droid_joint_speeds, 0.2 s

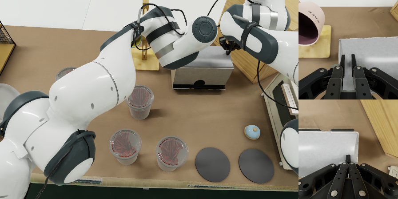R joints 21 15 -19 -98 6 121 -1, 670 -324 187, 17 1 -98, 5 -100 0, 0. L joints -50 38 5 -69 29 130 -58, 666 -131 196, 60 1 -80, 0 -100 -1, 14. Camera 2 6 857, 53 -1 -85, 3 -100 4

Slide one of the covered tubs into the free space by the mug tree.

[0.07, -0.41, 0.01, -0.57, -0.18, 0.30, 0.14, 1.00, 0.21, -0.53, -0.10, -0.85, -0.03, 0.58, 0.42, 0.37]
